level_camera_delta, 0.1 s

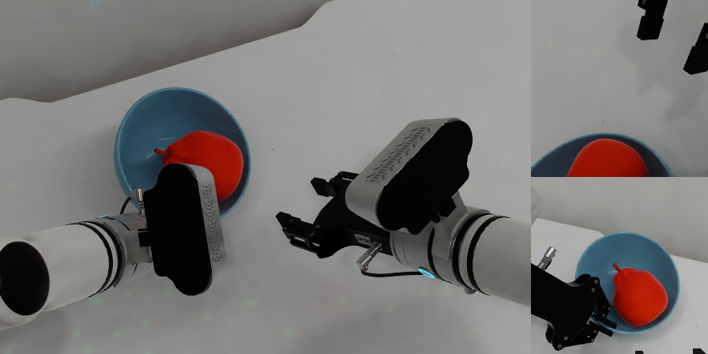R 40 678 300, -58 67 47, 67 7 74, 46. L -63 745 311, 36 80 48, 17 45 -88, 6. Camera 801, 0 90 44, 100 0 0

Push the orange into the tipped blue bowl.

R500500500500500500499 L509494501500489485494
